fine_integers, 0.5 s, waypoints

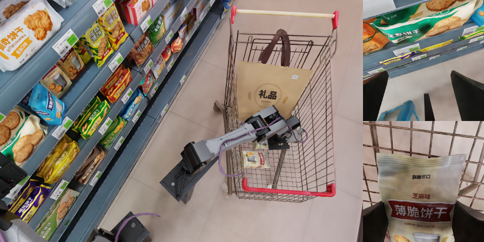R -167 -665 -451, -19 -28 -94, -70 71 -7, 74. L 271 225 181, 81 -1 -59, -1 -100 1, 87. Camera -125 2 744, 30 -31 -90, -72 -70 1
-16655,-66477,-45091,10599,-26382,2761,7418,27098,22503,18103,27869,-4,14249,8699

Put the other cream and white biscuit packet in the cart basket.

-16718,-66286,-45173,10807,-26312,2662,7051,27107,22498,18124,27862,-8,14260,8700
